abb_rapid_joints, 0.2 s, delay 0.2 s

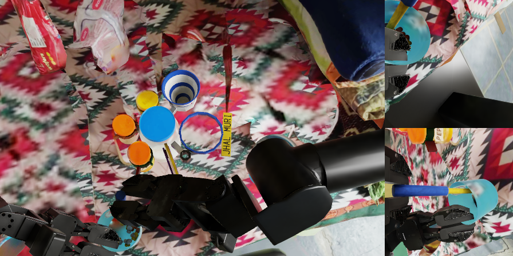R joints -59 -42 86 -133 89 -27 40, 294 113 192, 33 71 -63, -79 57 23, 19. L joints -69 70 -112 -102 15 -25 -50, 216 175 67, -36 -61 -70, -82 57 -8, 7. Camera 158 6 865, 34 -8 -94, -23 -97 0
T_ROB_R: MoveAbsJ [-58.7,-41.8,86.4,-133.4,89.3,-26.7,40.4], vmax, fine, tool0;
T_ROB_R: g_MoveTo 18.8;
T_ROB_L: MoveAbsJ [-69.4,70.1,-111.9,-102.4,14.8,-25.3,-50.3], vmax, fine, tool0;
T_ROB_L: g_MoveTo 6.5;

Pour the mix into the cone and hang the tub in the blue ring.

T_ROB_R: MoveAbsJ [-58.9,-40.9,86.3,-133.0,89.0,-26.9,40.9], vmax, fine, tool0;
T_ROB_R: g_MoveTo 0.0;
T_ROB_L: g_MoveTo 0.0;
